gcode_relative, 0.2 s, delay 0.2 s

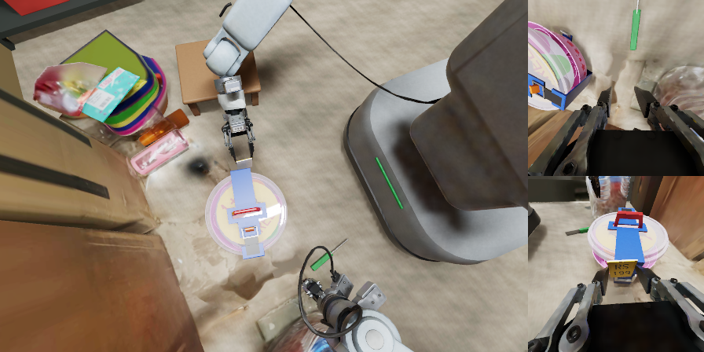R 391 -244 167, 17 80 -57, 99 -14 10, 49. L 365 174 172, 15 -16 -98, -28 94 -19, 39. Camera 418 -16 937, -8 -19 -98, -92 39 0

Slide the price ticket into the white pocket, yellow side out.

T1 G91 G1 X0.3 Y0.7 Z0.4 A0.3 B0.1 C0.1 S39.2
T2 G91 G1 X0.0 Y0.0 Z0.0 A0.0 B0.0 C0.0 S40.3
